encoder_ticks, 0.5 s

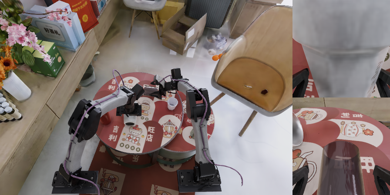R joints 8 148 110 -22 -63 -55, 524 -87 58, 11 91 -40, 99 -13 -2, 87. L joints -38 126 97 -58 -5 -39, 345 52 52, 9 4 -100, 0 -100 -4, 89. Camera -129 -27 975, 54 -2 -84, -1 -100 2
2136,3726,3297,1799,1335,1418,87,1611,3486,3151,1388,1996,1608,89

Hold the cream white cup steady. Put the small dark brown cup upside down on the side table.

2142,3769,3284,1871,1339,1430,88,1619,3511,3141,1435,2016,1622,89
